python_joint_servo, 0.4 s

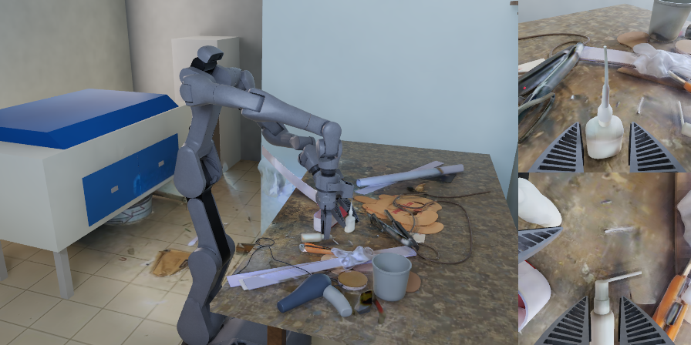R joints 22 -23 -119 -51 102 -69 7, 443 -226 37, 0 0 -100, 45 -89 0, 36. L joints 43 16 46 -92 -40 47 16, 511 -104 42, 66 -44 -61, -56 -83 0, 60. Base. Camera 793 -1761 848, -35 87 -34, 93 37 0
right.servo_j([0.376, -0.402, -2.077, -0.896, 1.780, -1.206, 0.124])
right.gripper.move(0.036)
left.servo_j([0.759, 0.278, 0.796, -1.609, -0.696, 0.815, 0.282])
left.gripper.move(0.060)
base.move(0.000, 0.000, 0.000)

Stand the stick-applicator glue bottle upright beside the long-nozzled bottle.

right.servo_j([0.354, -0.381, -2.086, -0.864, 1.768, -1.182, 0.147])
left.servo_j([0.760, 0.278, 0.796, -1.609, -0.695, 0.815, 0.282])
left.gripper.move(0.062)
